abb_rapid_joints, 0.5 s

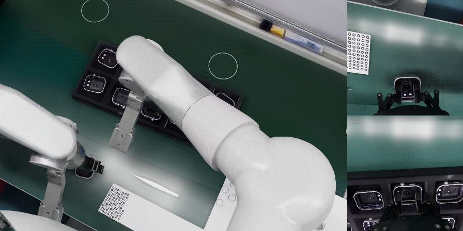R joints 78 -3 -111 -61 -13 -25 63, 402 71 38, 0 -1 -100, -9 100 -1, 24. L joints -77 43 124 -124 28 13 -61, 204 142 28, 0 0 -100, -24 97 0, 19. Camera 171 -111 953, 25 13 -96, 46 -89 0
T_ROB_R: MoveAbsJ [77.6,-2.9,-111.1,-60.7,-13.0,-25.4,63.4], vmax, fine, tool0;
T_ROB_R: g_MoveTo 23.9;
T_ROB_L: MoveAbsJ [-77.2,42.6,124.2,-124.3,27.6,13.5,-61.1], vmax, fine, tool0;
T_ROB_L: g_MoveTo 19.4;

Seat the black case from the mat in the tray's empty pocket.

T_ROB_R: MoveAbsJ [80.1,-1.4,-109.7,-63.8,-11.1,-24.7,65.5], vmax, fine, tool0;
T_ROB_R: g_MoveTo 23.3;
T_ROB_L: MoveAbsJ [-82.0,43.2,124.6,-127.4,24.2,13.8,-62.0], vmax, fine, tool0;
T_ROB_L: g_MoveTo 25.5;
